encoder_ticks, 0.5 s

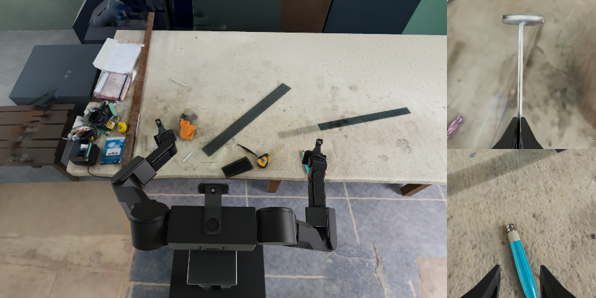R joints -5 40 -7 -95 -38 -10 59, 450 -474 119, 69 -14 -71, -21 -98 -1, 31. L joints 45 -32 -58 81 58 67 -45, 566 305 77, 56 30 -77, 47 -88 0, 3. Camera -190 -35 1278, 50 1 -87, 2 -100 0
1986,2498,1972,965,1619,1934,2716,31,2565,1686,1383,2965,2713,2806,1539,3

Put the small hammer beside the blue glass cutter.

1981,2488,1969,961,1598,1928,2721,32,2572,1685,1419,3063,2742,2830,1505,0
